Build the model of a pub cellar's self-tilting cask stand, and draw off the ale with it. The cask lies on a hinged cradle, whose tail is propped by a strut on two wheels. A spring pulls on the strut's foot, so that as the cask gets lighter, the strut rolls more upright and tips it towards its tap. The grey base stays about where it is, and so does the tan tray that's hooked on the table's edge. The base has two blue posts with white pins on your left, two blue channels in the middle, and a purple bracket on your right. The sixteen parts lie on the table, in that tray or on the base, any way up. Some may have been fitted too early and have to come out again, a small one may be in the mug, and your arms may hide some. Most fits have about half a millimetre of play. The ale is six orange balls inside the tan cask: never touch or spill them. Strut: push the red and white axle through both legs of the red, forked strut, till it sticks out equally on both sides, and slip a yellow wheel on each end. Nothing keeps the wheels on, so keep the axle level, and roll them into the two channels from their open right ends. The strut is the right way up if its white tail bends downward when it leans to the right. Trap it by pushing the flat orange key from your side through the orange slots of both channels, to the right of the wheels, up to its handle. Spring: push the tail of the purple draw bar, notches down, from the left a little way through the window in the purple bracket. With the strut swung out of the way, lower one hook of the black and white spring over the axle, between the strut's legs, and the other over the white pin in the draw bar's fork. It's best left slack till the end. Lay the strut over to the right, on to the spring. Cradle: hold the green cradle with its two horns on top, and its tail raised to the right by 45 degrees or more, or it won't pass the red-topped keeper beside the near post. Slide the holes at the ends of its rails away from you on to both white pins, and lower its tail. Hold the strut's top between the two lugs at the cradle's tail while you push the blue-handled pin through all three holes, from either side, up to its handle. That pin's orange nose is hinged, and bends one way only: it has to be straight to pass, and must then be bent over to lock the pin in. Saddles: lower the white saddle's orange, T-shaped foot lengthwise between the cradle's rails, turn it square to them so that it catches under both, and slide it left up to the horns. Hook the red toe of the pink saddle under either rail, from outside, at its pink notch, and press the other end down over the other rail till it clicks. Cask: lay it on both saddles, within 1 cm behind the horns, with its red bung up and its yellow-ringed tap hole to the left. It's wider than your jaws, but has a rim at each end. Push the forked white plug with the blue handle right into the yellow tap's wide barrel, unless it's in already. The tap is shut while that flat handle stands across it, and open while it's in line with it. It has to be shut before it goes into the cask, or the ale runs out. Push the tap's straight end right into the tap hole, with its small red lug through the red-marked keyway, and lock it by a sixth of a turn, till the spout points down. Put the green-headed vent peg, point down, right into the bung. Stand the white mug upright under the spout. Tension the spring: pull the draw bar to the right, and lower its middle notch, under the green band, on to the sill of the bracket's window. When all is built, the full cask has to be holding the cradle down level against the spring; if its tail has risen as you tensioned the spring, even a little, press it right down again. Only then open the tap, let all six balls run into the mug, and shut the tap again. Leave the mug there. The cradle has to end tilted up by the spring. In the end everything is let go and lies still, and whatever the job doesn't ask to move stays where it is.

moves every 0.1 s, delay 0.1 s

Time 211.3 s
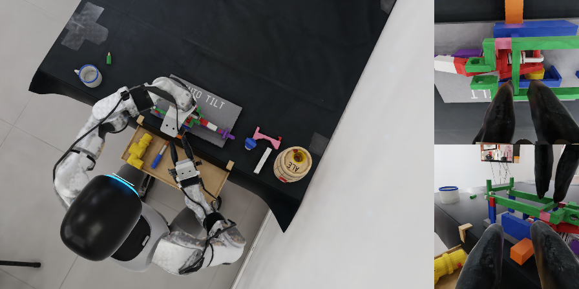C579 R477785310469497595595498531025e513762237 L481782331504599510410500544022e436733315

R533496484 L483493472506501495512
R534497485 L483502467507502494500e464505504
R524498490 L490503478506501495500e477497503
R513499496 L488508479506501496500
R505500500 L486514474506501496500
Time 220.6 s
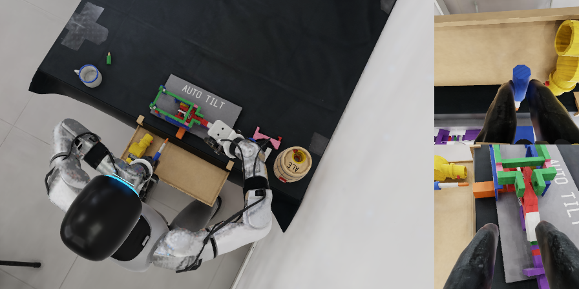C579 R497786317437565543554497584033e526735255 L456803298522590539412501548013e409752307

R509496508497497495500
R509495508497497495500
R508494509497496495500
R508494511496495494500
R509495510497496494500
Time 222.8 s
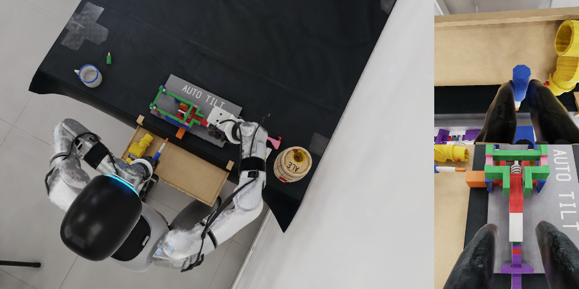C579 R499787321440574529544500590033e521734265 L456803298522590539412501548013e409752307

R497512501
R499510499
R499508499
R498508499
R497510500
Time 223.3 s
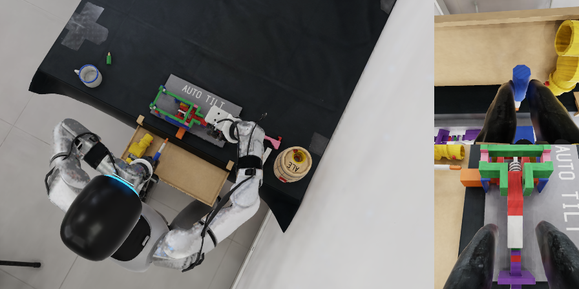C579 R498789322440575529544500590033e519736266 L456803298522590539412501548013e409752307

R497511500
R498509499
R500506498499500500467
R500505498499500500467
R500504498499500500480
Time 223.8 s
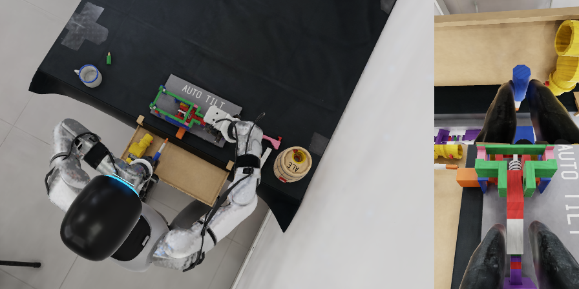C579 R498791323440574530544500590013e518737267 L456803298522590539412501548013e409752307

R499504497499500500488
R499504497499500500488
R500504497499500499488
R501504498
R500504498
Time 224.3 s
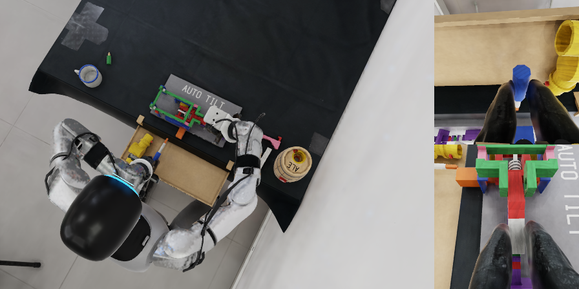C579 R497791323440574530544499590013e518737267 L456803298522590539412501548013e409752307

R501504498
R500503498
R500503498
R500503498
R500503498
R500503498
R499503498
R500503498
R500503498
R500503498
R500503498
R498499500497500497490
R496495501495501493490
R495492502494501490490
R495490503494501489490
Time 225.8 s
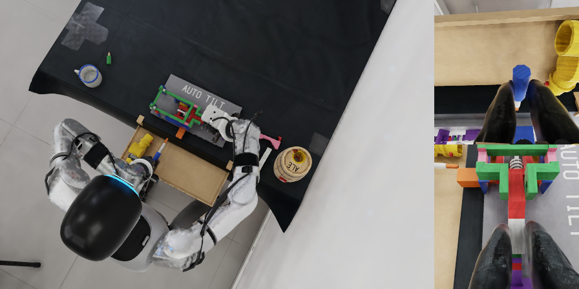C579 R496790323445579527544500590013e518735268 L456803298522590539412501548013e409752307

R497493502496501493490
R499497501498501496490
hold
hold
hold
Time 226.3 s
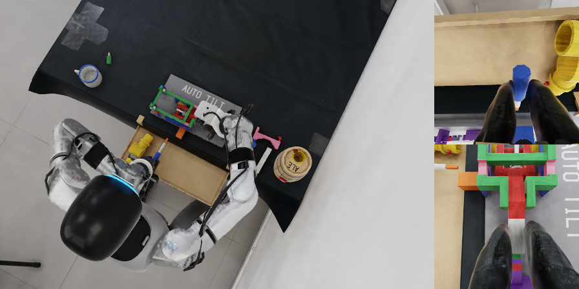C579 R495789323450583524545501589014e518732269 L456803298522590539412501548013e409752307

R500498501
hold
hold
hold
hold
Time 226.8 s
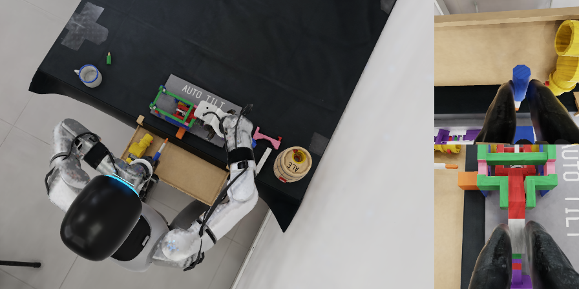C579 R495789323451584524545501589014e518731269 L456803298522590539412501548013e409752307

R500499500499500499490
R500498500498499497490
R500499500498499497490
hold
hold
hold
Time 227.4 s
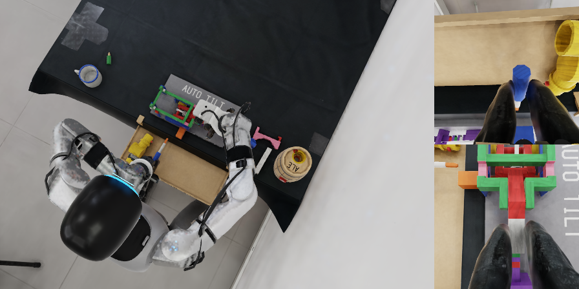C579 R495788323453586523544500590014e517731270 L456803298522590539412501548013e409751307

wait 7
L501491500499500499490
L503482499498500498490
L507471498495500495490
L510466497493500493490
L514463497491500490490
L518463496489500487490
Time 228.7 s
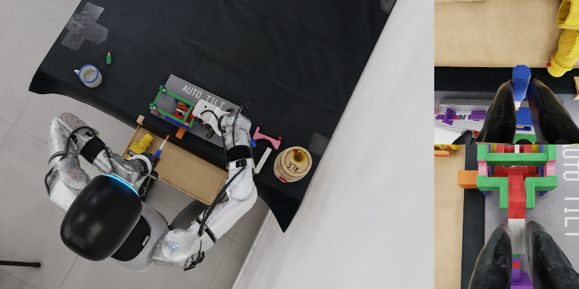C579 R495788323453586523544500590014e517731270 L459792298528590534412509547013e408746310

L521467497488499485490
L522471498488499484490
L522477500489499484490
L522480502490499483490
L522486503491498483490
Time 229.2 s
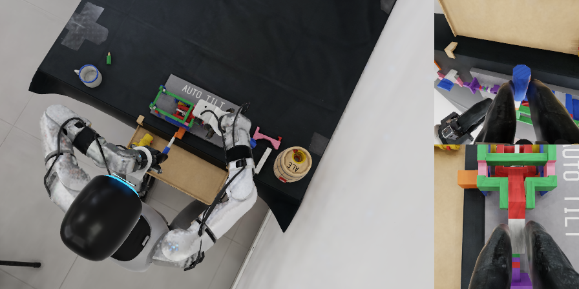C579 R495788323453586523544500590014e517731270 L467781298548586520417536543013e405740312

L522489505492498482490
L521496507493497482490
L520500510494497482490
L518506510495497484490
L514509511496498486490
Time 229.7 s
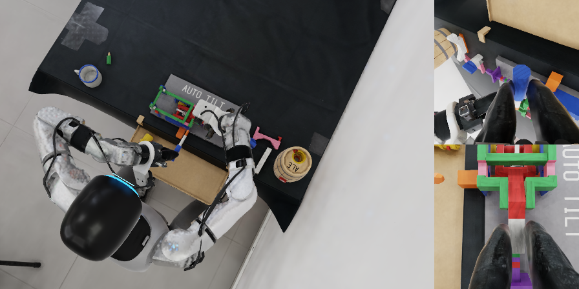C579 R495788323453586523544500590014e517731270 L475780299567573511428560534013e402740310

L511510510498498489490
L508506507499499492490e497510494
L505506504500500495490e498509494
L505504504501500496490
L505504505502500497490
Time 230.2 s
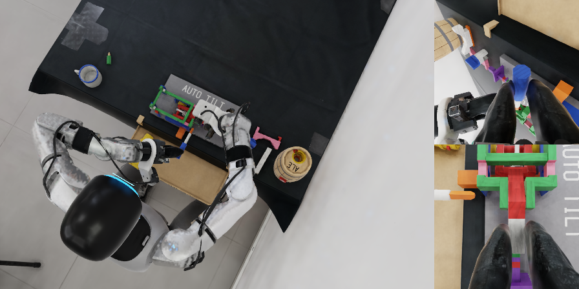C579 R495788323453586523544500590014e517731270 L478784301574566510434569531013e400743308

L504504504501500497490
L502505503
L502505502500500498490
L502505501
L502504501
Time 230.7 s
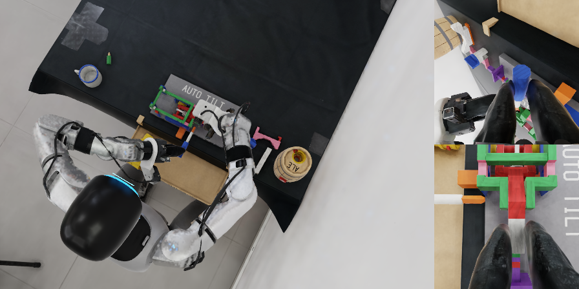C579 R495788323453586523544500590014e517731270 L479786302576565511436570531013e400744307

L502502501
hold
hold
hold
hold
hold
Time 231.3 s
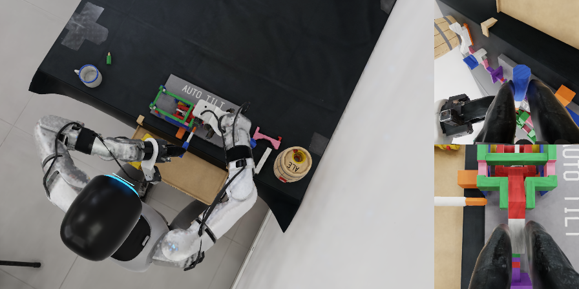C579 R495788323453586523544500590014e517731270 L479787302576564511436570531013e401745307

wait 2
L501499502500499499490
R500500500499500499490 L502499504
L502499506501499499490
R501500499 L503499506
L502499504
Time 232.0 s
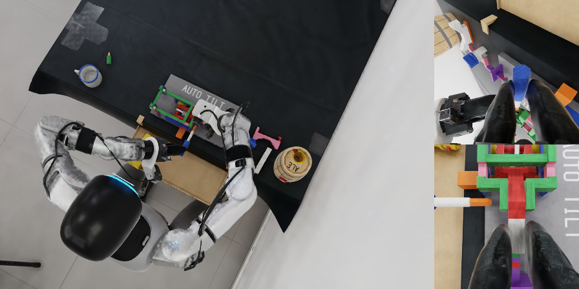C579 R495788324454586522544501590014e517731270 L480787304576563512437571531013e401745307

L502499502
hold
L501499502
hold
hold
hold
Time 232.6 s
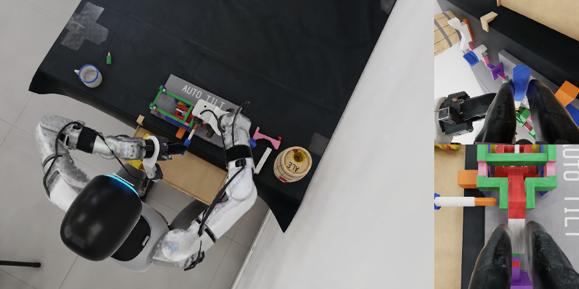C579 R495788324454586522544501590014e517730270 L480787304577563512437571532013e401745308

hold
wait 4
L501500502
L502500504
L503500506
L502500504
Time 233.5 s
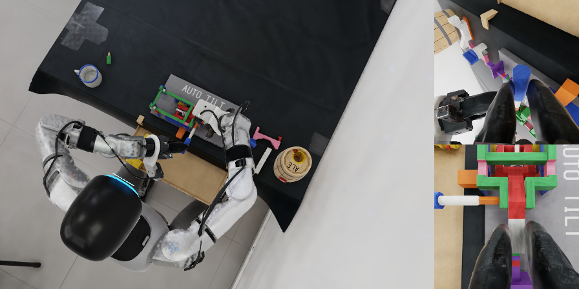C579 R495788323454586522544501590014e517730270 L481786306577563512437571532013e402745308

L502500503
L502500504
L503500505
L503500504
L502499503
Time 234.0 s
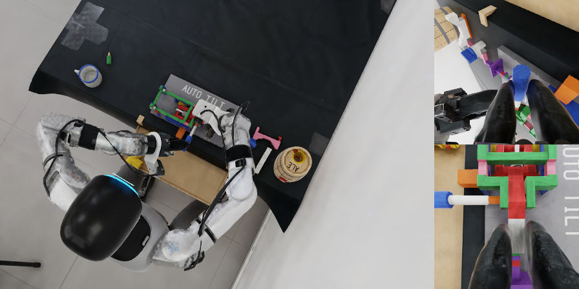C579 R495788323454586522544501590014e517730270 L482787307576563512437570532013e402744308

L501499502
hold
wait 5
L502499504
L504499507
L504499508
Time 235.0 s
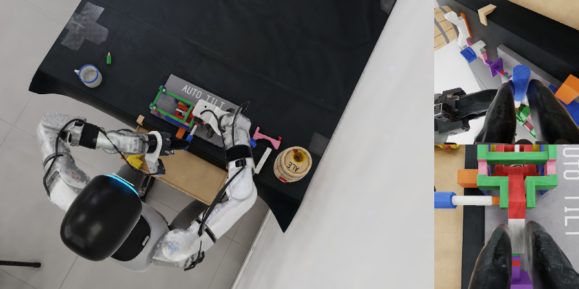C579 R495788323454586522544501590014e517730270 L482787309576563512436570532013e403744309

L504500506
L503499505500499499490
L504499505
L504499505
L504499507
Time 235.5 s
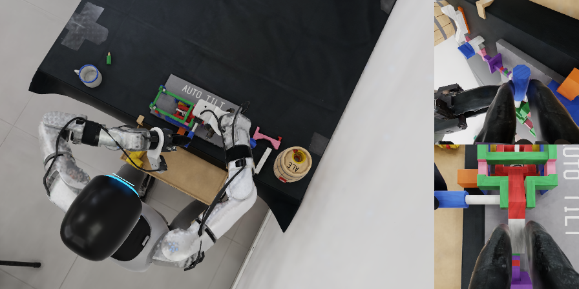C579 R495788323454586522544500590014e517730270 L483787310576563512437571532013e404744309

L503499506
L503498506
L502498505
L502498506
L502498506
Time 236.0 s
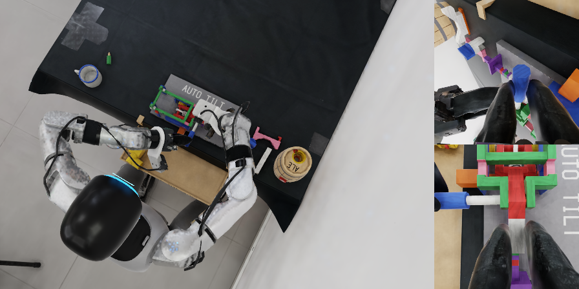C579 R496788324454586523544500590014e517730270 L483787310576564511437571531013e404744310

L502498505
L502498506
L502497505
L502498505
L502497506
L502498505
L502498505
L502498505
L501498504
L501498503
L500498502
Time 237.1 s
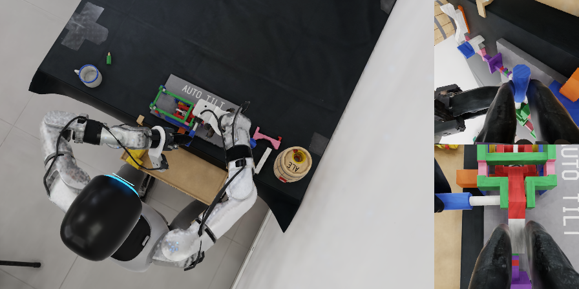C579 R495788324454586523544500590014e517730270 L484787311576564511437571531013e404744310

L500498502
L500498502
L500499502
L500499502
L500499502
hold
hold
hold
hold
R500500500498500500490 L500499500499501500490
L499498500499502500490
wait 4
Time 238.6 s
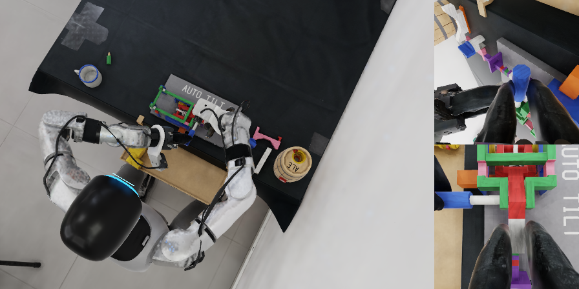C579 R496788324454586521544501590014e517730271 L483787311576564510437571531013e404743310

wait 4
L502500501
L503500503501499499490
L503500503
L503500503
L503499502
L503499502
L503499501
L502499502
L503499502
L503499502
L502499502
L503499501
L503499502
L502499502
L502499502
L503499502
L502499502
L501499500
L501499499
hold
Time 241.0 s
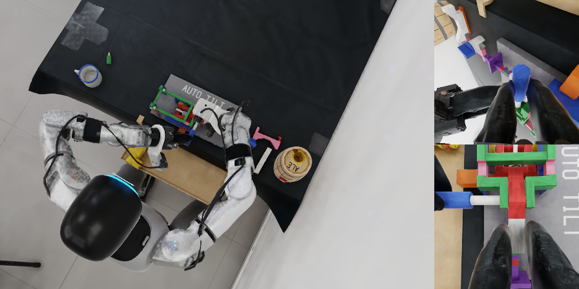C579 R496788324454586521544501590014e517730271 L484787311577564510437571531013e404743310

hold
hold
hold
hold
hold
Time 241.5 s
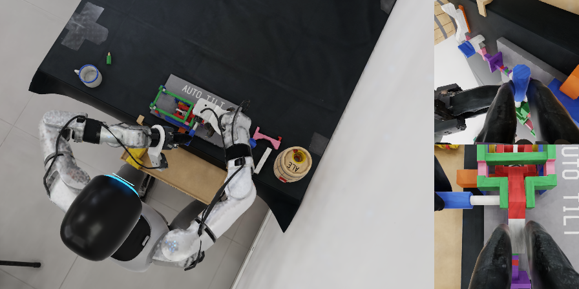C579 R496788324454586521544501590013e517730271 L484787311577563511437571531013e404743310

hold
L502499502500499500490
L503499503
L502500503
L502499503
L502499502
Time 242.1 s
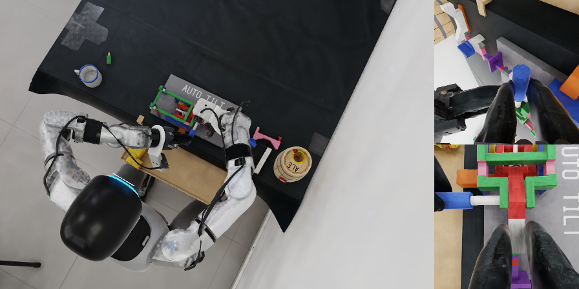C579 R496788324454586521544501590013e517730271 L484787311577563511437571531013e404744310

L502499502
L502499502
L502499502
L502499502
L502498502
L502498502
L502499502
L502499502
L502498502
L502498502
R500501500 L501499501
R500502500499500499490 L500499500
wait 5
L501500502
L502499503
L502499504
L502499503
L502499502
L502499502
L502498502
L502498502
L502498502
L502499502
L502499502
L502499502
L502498502
L502499502
L502499502
L501499500
R499501500 L500499499501499499490
hold
